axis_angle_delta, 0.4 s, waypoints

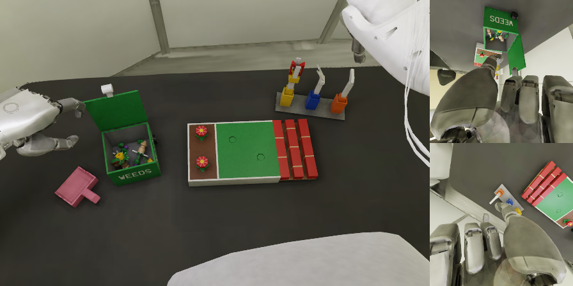R 656 -269 228, -12 -46 -88, -97 24 1, 28, tips -49 -72 197, -46 -107 197, -28 -73 100, -8 -77 94, 10 -85 84. L 506 339 204, 34 -26 -90, 90 -21 39, 35, tips -52 70 195, -49 114 193, -28 77 99, -7 79 94, 11 86 83. Camera 174 71 766, 45 -2 -89, -4 -100 0

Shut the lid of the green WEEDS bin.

right position: 0.0 0.0 0.0; rotation: 0.60 -0.80 -0.06 0.1; gripper: 3.0; thumb: 0.0 0.0 0.0; index: 0.0 0.0 0.0; little: 0.0 0.0 0.0
left position: 2.4 -0.8 3.4; rotation: -0.70 -0.66 0.26 5.9; gripper: 3.9; thumb: 0.0 0.0 0.0; index: 0.0 0.0 0.0
